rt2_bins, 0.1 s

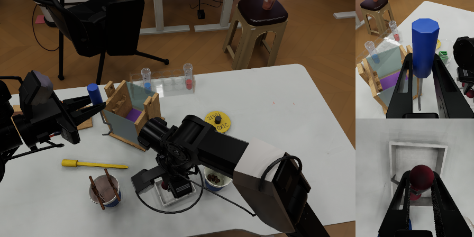R 276 6 59, -4 23 -97, 95 30 3, 22. L 393 129 295, 48 -86 -19, -88 -48 0, 20. Camera 74 13 688, 54 -9 -84, -16 -99 0

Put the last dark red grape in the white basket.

0 128 129 123 128 128 128 206 128 128 128 128 128 128 255
